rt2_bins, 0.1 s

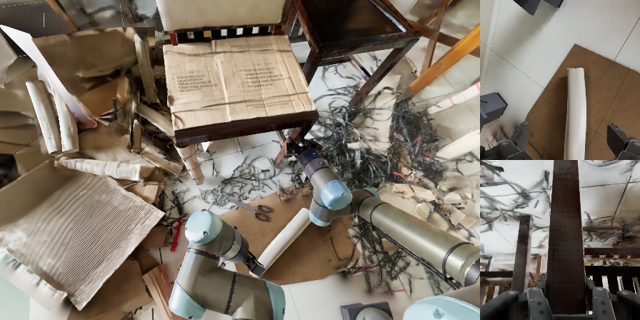R 710 -89 288, 86 4 -51, -5 100 0, 43. L 309 145 265, -33 -39 -86, 69 51 -51, 87. Camera 395 207 980, 34 -9 -94, -12 -99 5

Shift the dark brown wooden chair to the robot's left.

0 127 130 128 128 128 127 248 128 128 128 128 128 128 0
